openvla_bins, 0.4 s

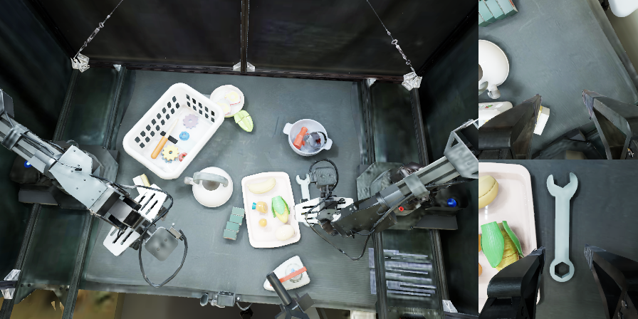R 211 125 886, -6 -9 99, 99 -10 5, 43. L -196 157 711, 16 44 88, -59 76 -27, 44. Camera 942, 0 -34 -94

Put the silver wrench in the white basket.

128 127 137 128 128 128 177 128 128 128 128 128 128 187
